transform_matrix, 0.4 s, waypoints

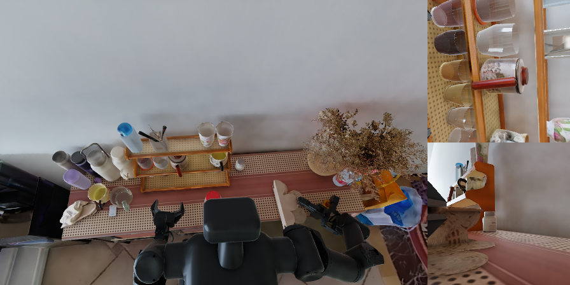R 247 -423 291, 60 80 3, 0 4 -100, 9. L 250 237 409, 95 -12 -29, -13 -99 -2, 107. Camera 6 55 1490, 44 -3 -90, -4 -100 1
right matrix: 0.803 -0.005 0.596 0.247 -0.596 0.043 0.802 -0.423 -0.030 -0.999 0.032 0.291; gripper: 0.009
left matrix: 0.282 -0.128 0.951 0.250 -0.056 -0.992 -0.117 0.237 0.958 -0.021 -0.286 0.409; gripper: 0.107

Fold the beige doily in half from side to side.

right matrix: 0.801 -0.004 0.599 0.249 -0.598 0.039 0.800 -0.425 -0.027 -0.999 0.029 0.287; gripper: 0.000
